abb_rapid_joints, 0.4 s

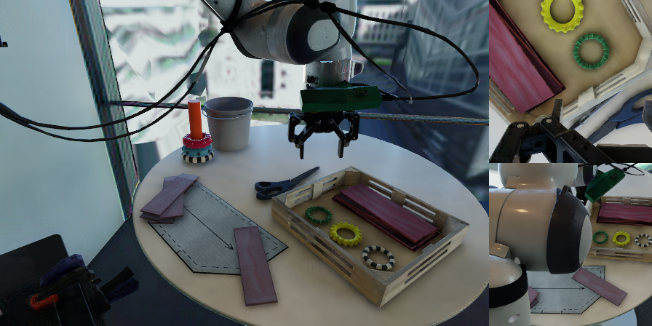R joints -14 35 10 -92 -7 131 -48, 711 -62 153, 7 -1 -100, -75 66 -6, 80. Camera 202 -431 463, 54 69 -47, 78 -62 -1
MoveAbsJ [-13.6,35.3,10.3,-91.9,-7.1,131.1,-48.0], vmax, fine, tool0;
g_MoveTo 79.5;

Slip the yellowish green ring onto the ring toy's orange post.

MoveAbsJ [-17.3,40.1,10.1,-86.6,-6.0,127.4,-55.2], vmax, fine, tool0;
g_MoveTo 78.8;
